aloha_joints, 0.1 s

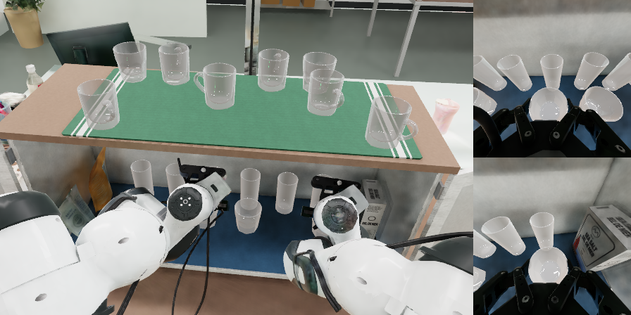R joints -88 -55 125 -122 51 180 19, 606 -230 109, 71 -13 -70, -17 -99 1, 79. L joints 91 -54 -130 -114 -25 182 -34, 618 119 117, 71 -3 -70, -5 -100 -1, 80. Camera -177 1 903, 79 3 -61, 6 -100 2
[1.593, -0.947, -2.278, -1.994, -0.441, 3.168, -0.598, 0.91, -1.542, -0.962, 2.187, -2.138, 0.891, 3.140, 0.340, 0.90]

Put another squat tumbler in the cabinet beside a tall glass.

[1.637, -1.001, -2.307, -1.935, -0.448, 3.187, -0.614, 0.46, -1.585, -0.958, 2.224, -2.116, 0.893, 3.162, 0.327, 0.44]
